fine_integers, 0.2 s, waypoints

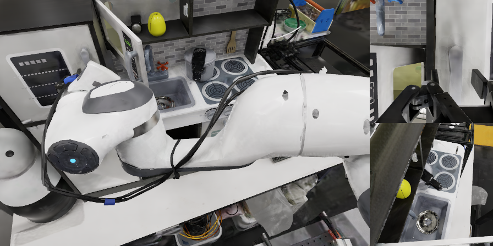R 609 561 773, 97 -3 -26, 3 100 -1, 48. Camera 66 474 1151, 61 -19 -77, -30 -95 0
60886,56070,77326,209,18344,-238,4793

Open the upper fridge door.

61015,56163,77313,200,18328,-241,4823
